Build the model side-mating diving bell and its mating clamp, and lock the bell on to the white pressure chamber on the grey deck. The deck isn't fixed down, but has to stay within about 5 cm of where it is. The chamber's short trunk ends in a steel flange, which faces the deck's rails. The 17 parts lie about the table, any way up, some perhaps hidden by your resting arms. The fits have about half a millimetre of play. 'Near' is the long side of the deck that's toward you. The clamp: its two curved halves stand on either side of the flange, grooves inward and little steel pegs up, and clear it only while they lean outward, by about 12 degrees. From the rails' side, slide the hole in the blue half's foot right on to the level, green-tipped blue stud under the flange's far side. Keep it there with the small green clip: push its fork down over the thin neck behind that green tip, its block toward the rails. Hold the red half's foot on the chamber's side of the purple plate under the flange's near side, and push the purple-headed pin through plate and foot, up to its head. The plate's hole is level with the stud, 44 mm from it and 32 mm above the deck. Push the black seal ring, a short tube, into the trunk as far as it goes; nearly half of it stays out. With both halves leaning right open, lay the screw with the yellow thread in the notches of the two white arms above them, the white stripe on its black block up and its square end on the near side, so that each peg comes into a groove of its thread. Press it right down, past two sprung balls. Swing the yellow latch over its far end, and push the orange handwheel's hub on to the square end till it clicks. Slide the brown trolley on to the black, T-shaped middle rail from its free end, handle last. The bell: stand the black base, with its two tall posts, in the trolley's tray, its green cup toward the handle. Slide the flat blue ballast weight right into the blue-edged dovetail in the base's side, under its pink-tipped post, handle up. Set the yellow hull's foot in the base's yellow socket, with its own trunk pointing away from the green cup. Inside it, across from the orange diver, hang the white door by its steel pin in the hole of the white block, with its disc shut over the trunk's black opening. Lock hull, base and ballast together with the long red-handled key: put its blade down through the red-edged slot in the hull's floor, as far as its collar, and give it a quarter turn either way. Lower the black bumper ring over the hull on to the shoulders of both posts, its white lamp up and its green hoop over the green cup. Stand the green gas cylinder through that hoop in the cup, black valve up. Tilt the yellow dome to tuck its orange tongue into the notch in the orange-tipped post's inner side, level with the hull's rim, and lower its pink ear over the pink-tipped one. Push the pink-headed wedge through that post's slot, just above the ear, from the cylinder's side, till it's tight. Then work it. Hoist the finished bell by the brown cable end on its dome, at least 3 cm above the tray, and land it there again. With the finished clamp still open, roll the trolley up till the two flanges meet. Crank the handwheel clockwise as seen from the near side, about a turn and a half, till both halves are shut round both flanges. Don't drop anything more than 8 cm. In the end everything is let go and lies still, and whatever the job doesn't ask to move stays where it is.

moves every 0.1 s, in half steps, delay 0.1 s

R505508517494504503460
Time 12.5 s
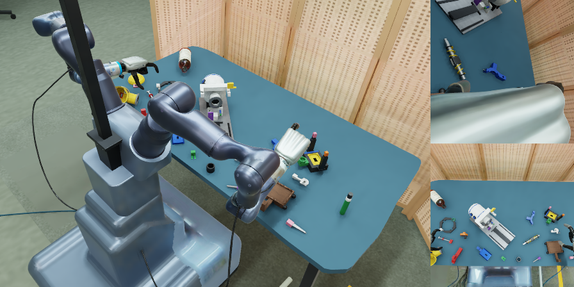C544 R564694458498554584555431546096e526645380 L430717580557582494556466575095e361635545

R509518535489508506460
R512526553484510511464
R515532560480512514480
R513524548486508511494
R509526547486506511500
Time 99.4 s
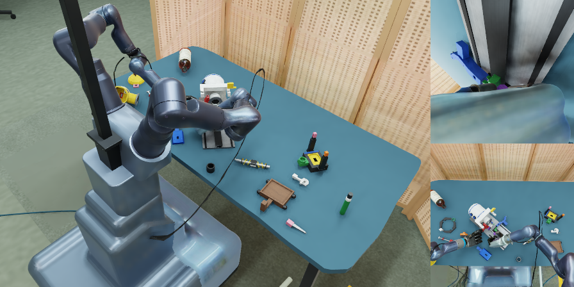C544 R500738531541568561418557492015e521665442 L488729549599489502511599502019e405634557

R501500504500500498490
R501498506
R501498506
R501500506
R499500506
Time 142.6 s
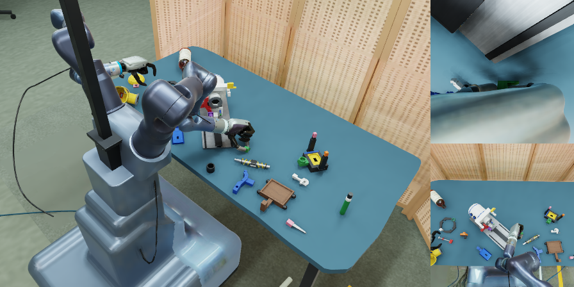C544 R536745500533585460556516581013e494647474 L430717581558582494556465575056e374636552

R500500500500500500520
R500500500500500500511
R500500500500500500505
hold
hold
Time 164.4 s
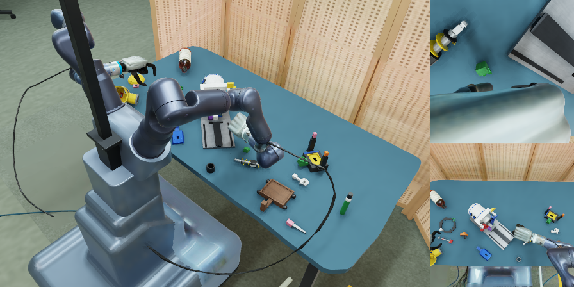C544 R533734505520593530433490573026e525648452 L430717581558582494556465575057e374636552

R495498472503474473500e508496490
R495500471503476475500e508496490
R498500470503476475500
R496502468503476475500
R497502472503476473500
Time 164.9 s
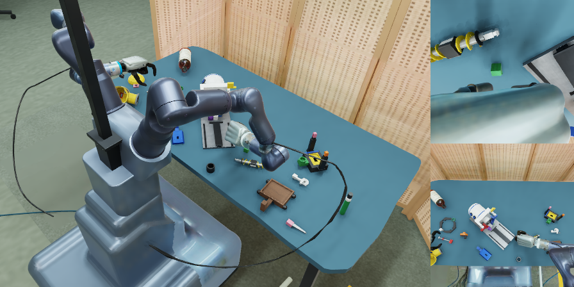C544 R532733498533585540418505557026e526648451 L430717581558582494556465575057e374636552

R500512480500482480500
R502520489499488486500
R501516494501492492500
R499514496
R502514502
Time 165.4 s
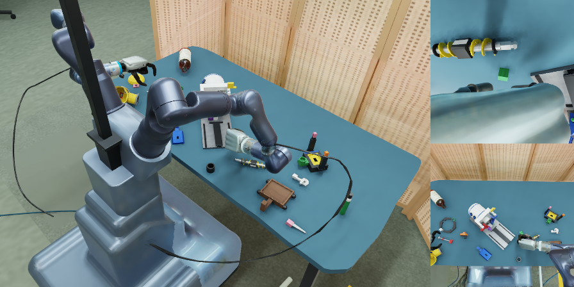C544 R533735495540579546413516547026e526650449 L430717581558582494556465575057e374636552

R503516504
R503516504
R503516504
R502512502
R500506500
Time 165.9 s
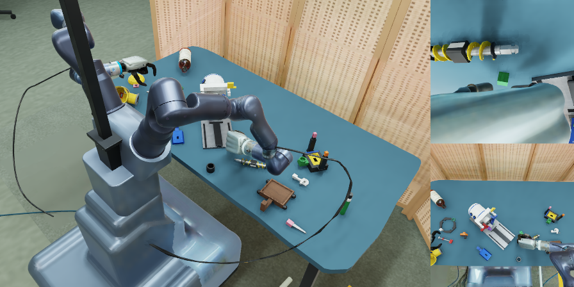C544 R534739496540579546413517547026e525653448 L430717581558582494556465575057e374636552

hold
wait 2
R500508502
R503512504500502500500
R503514504
R503514506498502500500
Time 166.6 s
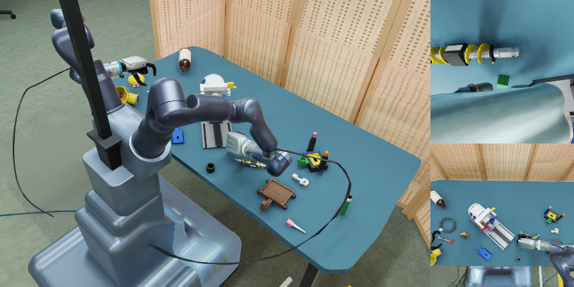C544 R534740497540579546413517547026e525654447 L430717581558582494556465575057e374636552

R503510504
R503508504
R505512505
R505510503
R502508502
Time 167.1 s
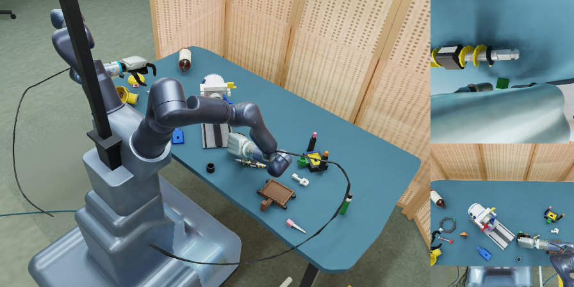C544 R535743498540580545414517548026e525657445 L430717581558582494556465575057e374636552

R502508502
R502508502
R502506502
R500506502
R500506500
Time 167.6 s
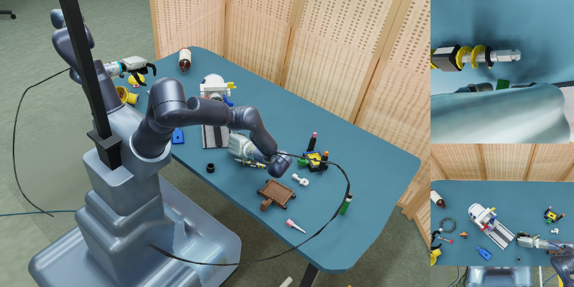C544 R536744499540580545414517548027e525659443 L430717581558582494556465575057e374636552

R502506500
R502506500
R500504498
R500504498
hold
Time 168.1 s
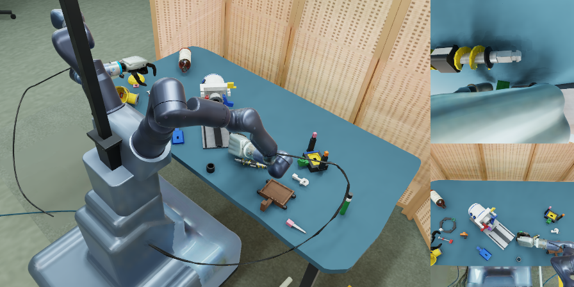C544 R536745499540580545414517548027e525660442 L430717581558582494556465575057e374636552

hold
hold
R498500498500500500471
R500500498500500500471
R500500500500500500488
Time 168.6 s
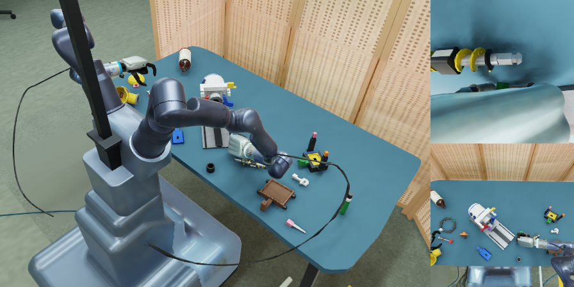C544 R536745499540580545414517548016e525660442 L430717581558582494556465575057e374636552

R500500502500500500488
R500500500500500500488
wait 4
R500476500
R500452502500502500490
R504446520500514510490
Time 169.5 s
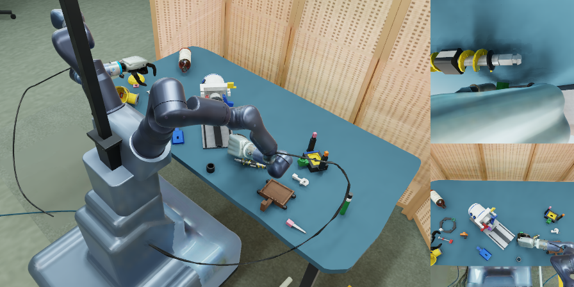C544 R536743498540580544414517548017e525657444 L430717581558582494556465575057e374636552

R504456532498524521490
R504464534498528525490
R506466533498528525490
R506470531496528523490
R508470533498528523490
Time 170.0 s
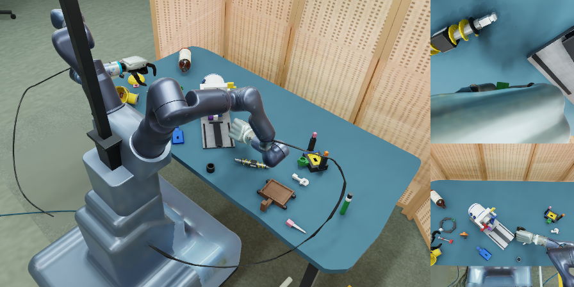C544 R536733505531590531426502568017e525646453 L430717581558582494556465575058e374636552

R506470533498528523490
R506472533496530523490
R506472533497528525490
R506472533498528525490
R505472529498530523490
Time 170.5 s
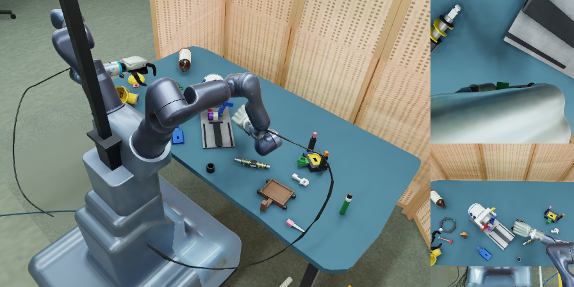C544 R537727512515596521448490585017e523638458 L430717581558582494556465575058e374636552

R504474530498530523490
R504474532498528525490
R502476530498528525490
R501476528500530522490
R499476529500530524490
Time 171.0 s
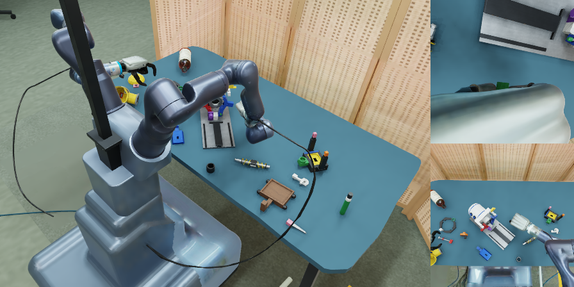C544 R537723518500599517473483595017e522630461 L430717581558582494556465575058e374636552

R497476529500530524490e498466500
R497478527500528524490e500468500
R495480525503530526490
R495480525502530524490
R490482524502530524490
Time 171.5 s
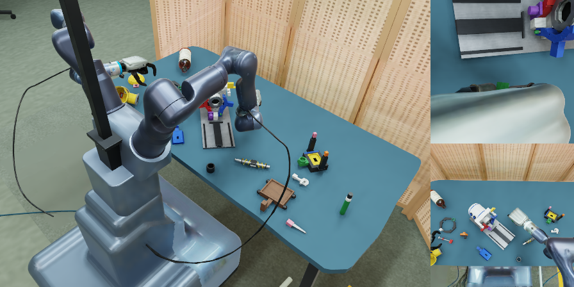C544 R535718524480596521506480598017e520623462 L430717581558582494556465575058e374636552

R490482524504530524490
R488486521505530526490
R488486521504530524490
R486486521504532524490
R484488521506532523490
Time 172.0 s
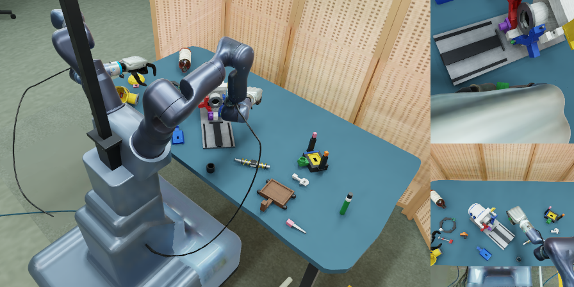C544 R532715529467589531537482591017e518619464 L430717581558582494556465575058e374636552

R481490518508532523490
R479494516507532525490
R477496517506532523490
R477498517508532523490
R472504513508532523490e488516512
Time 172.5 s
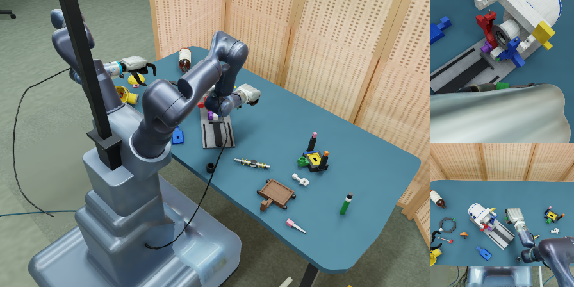C544 R527713533461579547565487575017e514619467 L430717581558582494556465575058e374636552

R474508511510532521490
R472512511510532521490
R472516511510534519490
R469524508511534516490
R466534504513534514490
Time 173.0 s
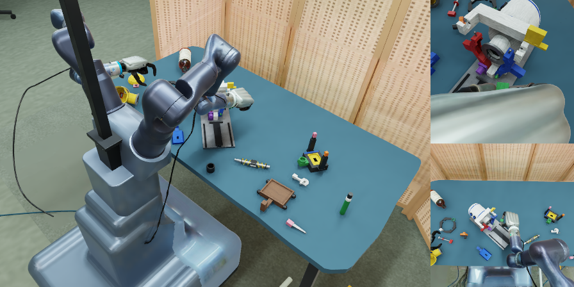C544 R520717536465567565585495552017e508627471 L430717581558582494556465575058e374636552

R464540503513534514490
R466538502510532512490
R478526500505520507490
R483520507505514505490
R489518516507512503490
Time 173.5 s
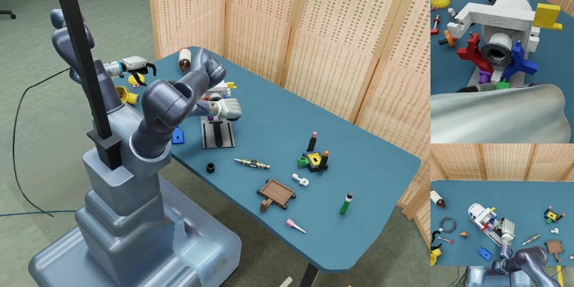C544 R514725536475560576595499532017e500639474 L430717581558582494556465575058e374636552

R484518515505510505490
R489512508503506504490
R494508511
R497506515
R497504515
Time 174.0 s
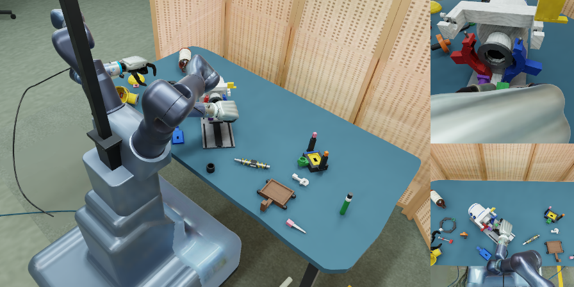C544 R512729540478557579596500526017e495644475 L430717581558582494556465575058e374636552

R497504515
R497504515
R496502511
R497502507
hold
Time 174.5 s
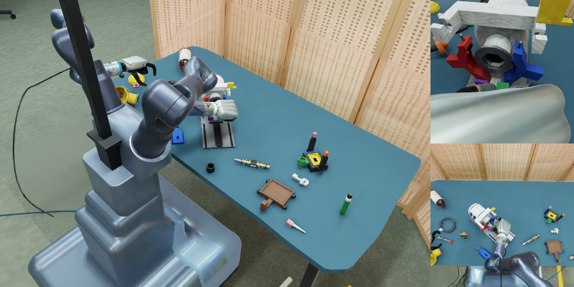C544 R511730542478557579596500527017e494646475 L430717581558582494556465575058e374636552

hold
hold
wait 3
R498498502500502500490
R499496504500504498490
R499498506
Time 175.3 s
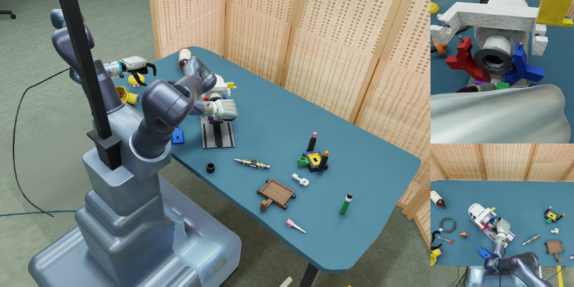C544 R511729543479557579597500525017e493646475 L430717581558582494556465575058e374636552

R499500508
R499500506
R499500506
R499500506
R499500504
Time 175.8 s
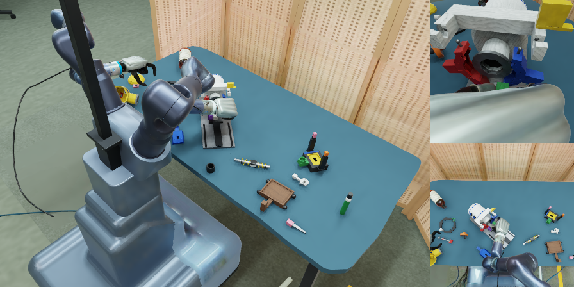C544 R511729545480557580597499525017e492646475 L430717581558582494556465575058e374636552

R499500504
R499500504
R499500504
hold
R499500504
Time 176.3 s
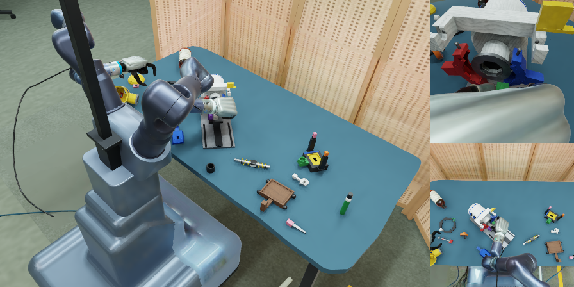C544 R511729546480557580597499525017e491647475 L430717581558582494556465575058e374636552

R499500506
R499498506
R500500500
hold
hold
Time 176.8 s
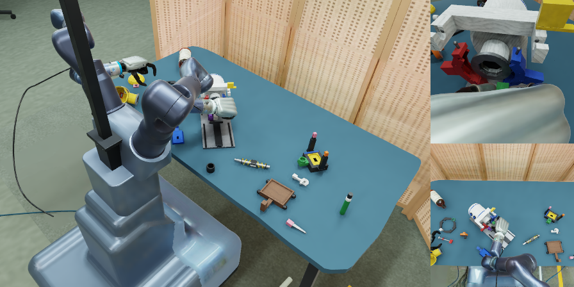C544 R511730546480557579597500525017e491647475 L430717581558582494556465575058e374636552

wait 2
R502500500
R503500495
R503500495
R504504497
R504506499
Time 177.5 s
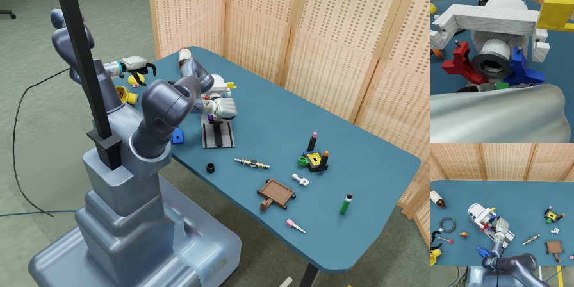C544 R511730545480557580597499525017e491647475 L430717581558582494556465575058e374636552

R502508498
R499508496
R500508498
R502508498
R501508496
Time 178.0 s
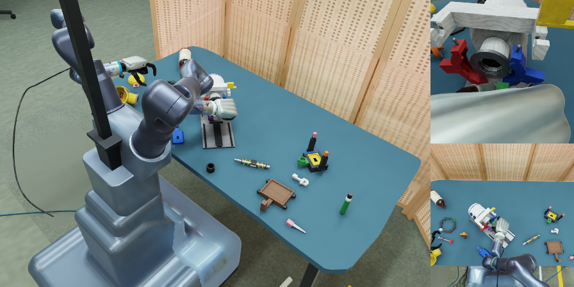C544 R511731546480557580597499525017e491648475 L430717581558582494556465575058e374636552

R500508498
R500506498
R500512498
R502516498
R499512496
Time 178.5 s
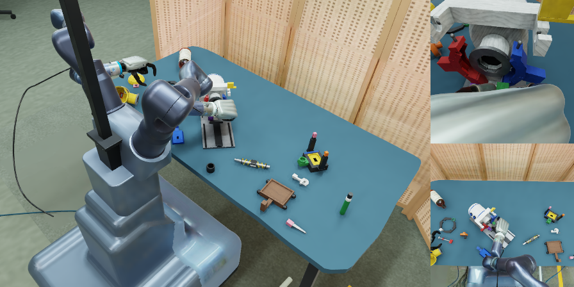C544 R511732546480557580597499525017e490649475 L430717581558582494556465575058e374636552

R501508496
R502506498
R502508498e490500502
R502508498
R502506498
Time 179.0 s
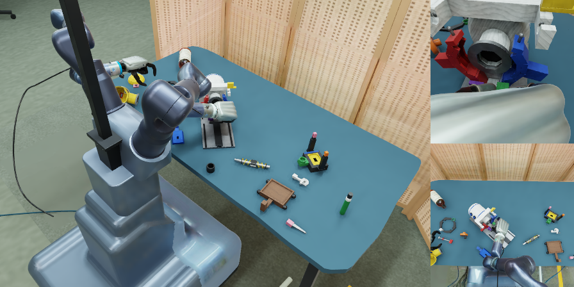C544 R511734546480557580597500525017e489650474 L430717581558582494556465575058e374636552

R501506496
R501506496
R502506498
R502506498
R501504496
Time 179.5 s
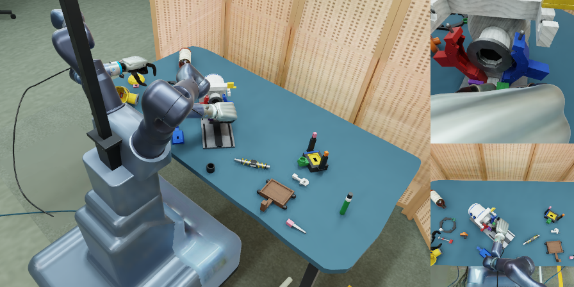C544 R511735546480557580597499525017e488651474 L430717581558582494556465575058e374636552

R500500500
hold
hold
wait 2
R500500500500500500523
R500500500500500500523
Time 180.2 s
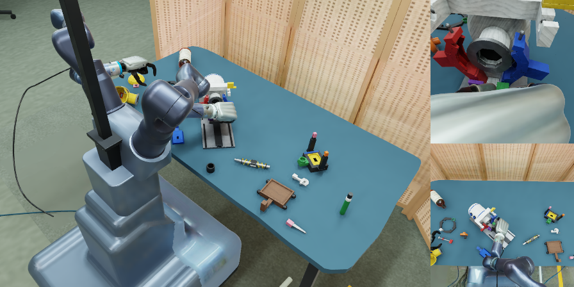C544 R511735546480557580597499525017e488651474 L430717581558582494556465575058e374636552

R500500500500500500514
R500500500502500500505
hold
hold
hold
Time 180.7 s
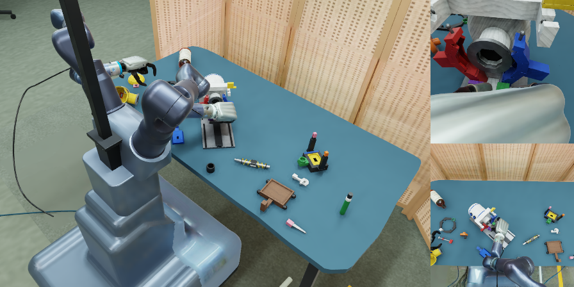C544 R511735546480557580597499525029e490650474 L430717581558582494556465575058e374636552

hold
R502492475
R505484452
R512478445497490494515
R512474447494480491515
R509480462492472489508
R507486480492468487500
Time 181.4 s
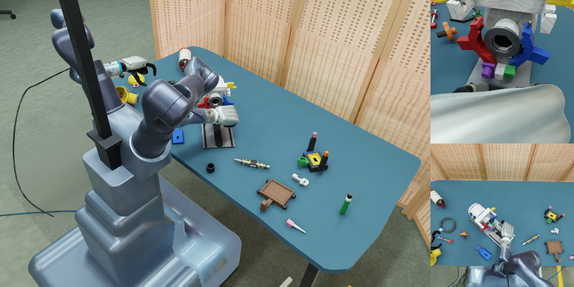C544 R512731533472561575593497537041e496644474 L430717581558582494556465575058e374636552

R504490489492466487500
R502494489490464488500
R501494486490464488500e533476490
R500494480490464488500e533478490
R501496473490464490500
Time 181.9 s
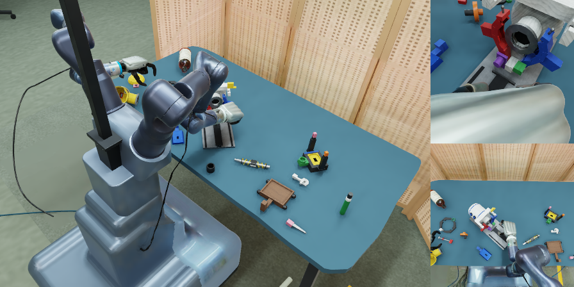C544 R512729529459571557575491565041e503637473 L430717581558582494556465575058e374636552

R500494469490464490500
R501494459490466488500
R498496456492466487500
R499496449492464487500
R498494443490464488500
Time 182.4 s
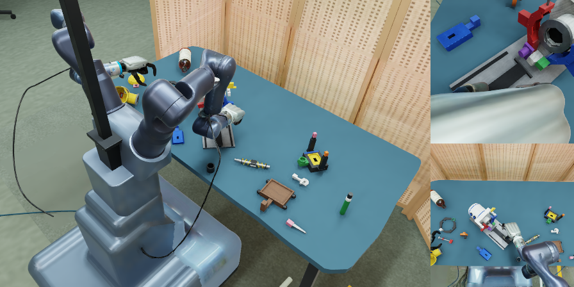C544 R512728520452579538553491585041e508633472 L430717581558582494556465575058e374636552

R495496438492464487500
R493496438494464489500
R492498434492464489500
R494498434494464489500
R491500430494464491500e529506478
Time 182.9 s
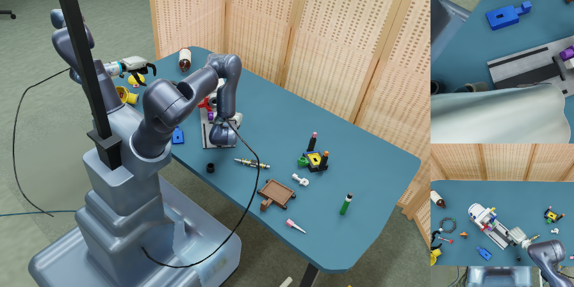C544 R510728502453587514518494598041e512632469 L430717581558582494556465575058e374636552

R489500429494464491500e529508478
R487500429496464491500
R487502429497462493500
R490502457497478496500
R491502461499480496500
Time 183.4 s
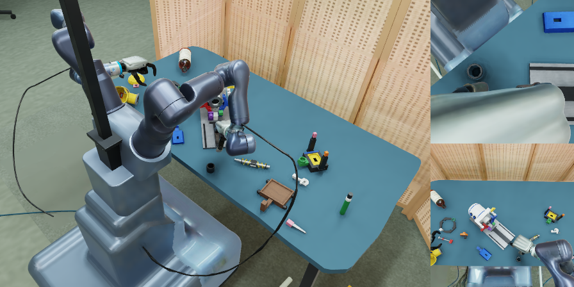C544 R508728487458591498489497599041e517635465 L430717581558582494556465575058e374636552

R487504454499476494500
R489506453497478496500
R490510467498484498500
R491516475498488498500
R490516478498490498500
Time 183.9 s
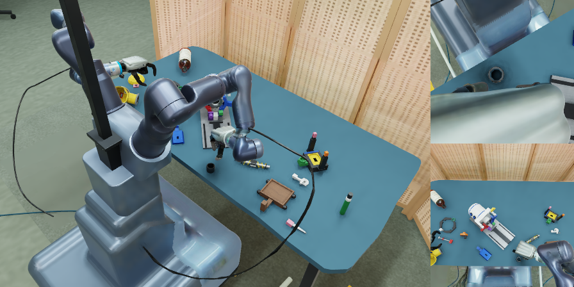C544 R506730477463592490472499596041e518638463 L430717581558582494556465575058e374636552

R493512483500492498500
R494512491
R495514497
R496514499
R496514499
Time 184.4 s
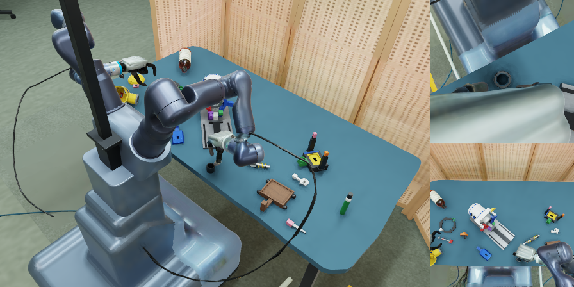C544 R504733475464593488467500595041e518642462 L430717581558582494556465575058e374636552

R496516499
R496512499
R498506500
hold
hold
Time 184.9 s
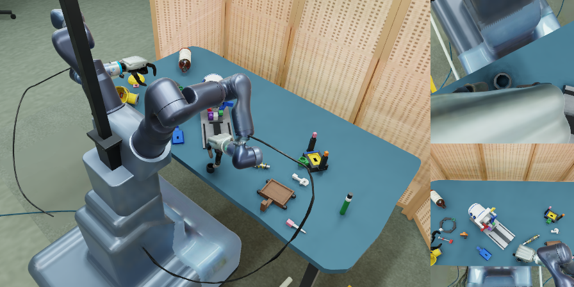C544 R504735475464593488467500595041e518644461 L430717581558582494556465575058e374636552

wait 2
R495512497498502500500
R491520496
R491520496
R496512499
R496508499
